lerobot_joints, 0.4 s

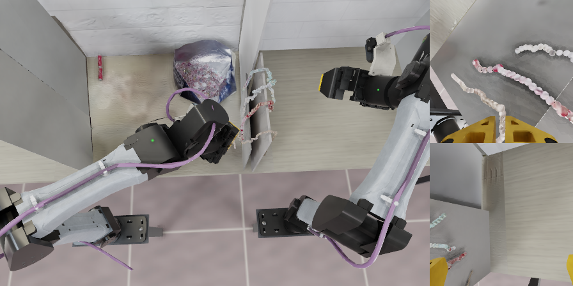R joints -32 80 94 -84 -33 -20, 274 -329 291, 52 31 -79, -1 -93 -37, 93. L joints -59 81 70 -35 1 -107, 198 -83 217, 34 -60 -72, 60 -45 66, 3. Camera -28 -31 878, 30 -2 -95, -5 -100 0
{"right_j1.pos": -32.4, "right_j2.pos": 80.2, "right_j3.pos": 93.6, "right_j4.pos": -84.4, "right_j5.pos": -32.7, "right_j6.pos": -19.8, "right_grip.pos": 100, "left_j1.pos": -59.4, "left_j2.pos": 81.1, "left_j3.pos": 70.0, "left_j4.pos": -35.2, "left_j5.pos": 0.7, "left_j6.pos": -106.6, "left_grip.pos": 3}

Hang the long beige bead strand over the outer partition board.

{"right_j1.pos": -32.4, "right_j2.pos": 80.2, "right_j3.pos": 93.6, "right_j4.pos": -84.4, "right_j5.pos": -32.7, "right_j6.pos": -19.8, "right_grip.pos": 100, "left_j1.pos": -59.5, "left_j2.pos": 82.4, "left_j3.pos": 68.2, "left_j4.pos": -33.8, "left_j5.pos": 0.4, "left_j6.pos": -108.0, "left_grip.pos": 0}
